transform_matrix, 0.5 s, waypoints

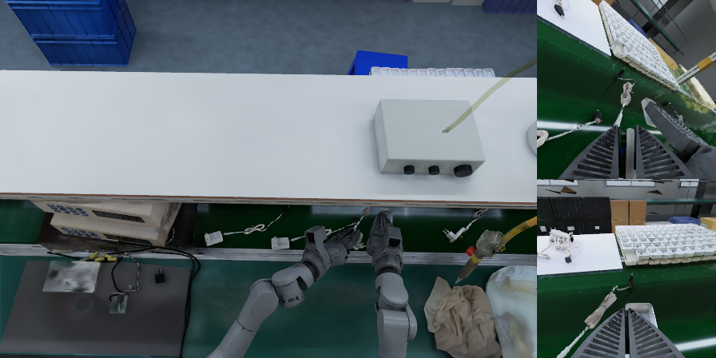R 551 -307 89, 89 -12 -45, -14 -99 0, 1. L 493 -213 91, 62 -65 -43, -25 -69 68, 19. Camera 67 43 1278, 46 2 -89, 3 -100 0
right matrix: 0.444 -0.138 0.885 0.551 -0.062 -0.990 -0.124 -0.307 0.894 0.000 -0.449 0.089; gripper: 0.001
left matrix: 0.741 -0.248 0.624 0.493 0.318 -0.689 -0.651 -0.213 0.591 0.681 -0.432 0.091; gripper: 0.019

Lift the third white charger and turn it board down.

right matrix: 0.448 -0.179 0.876 0.475 -0.082 -0.984 -0.159 -0.285 0.890 -0.001 -0.455 0.087; gripper: 0.000
left matrix: 0.791 -0.192 0.581 0.472 0.414 -0.530 -0.740 -0.186 0.450 0.826 -0.340 0.102; gripper: 0.000
